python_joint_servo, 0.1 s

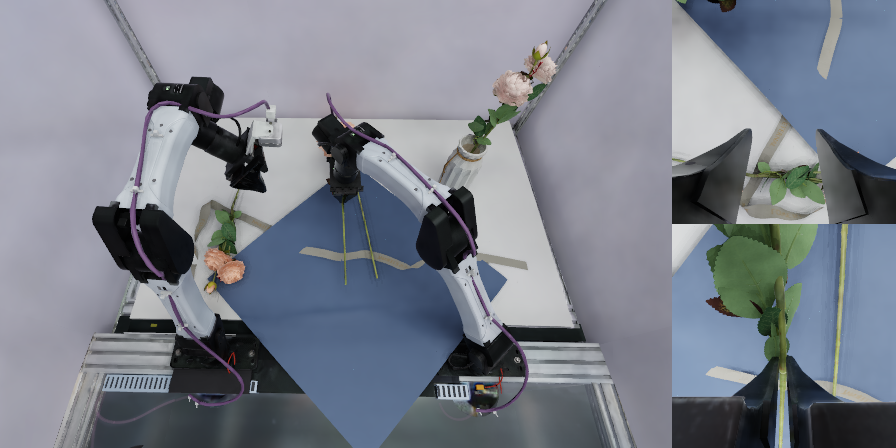R joints 40 135 131 -69 8 35, 381 16 103, 30 8 -95, 8 -100 -6, 6. L joints -4 106 112 -90 45 80, 341 194 235, 3 -71 -70, -100 -7 2, 51. Camera -114 15 842, 49 2 -87, 3 -100 -1
right.servo_j([0.696, 2.355, 2.290, -1.211, 0.138, 0.617])
right.gripper.move(0.006)
left.servo_j([-0.062, 1.853, 1.952, -1.568, 0.786, 1.403])
left.gripper.move(0.051)

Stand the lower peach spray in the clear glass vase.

right.servo_j([0.691, 2.327, 2.280, -1.215, 0.149, 0.619])
right.gripper.move(0.000)
left.gripper.move(0.050)
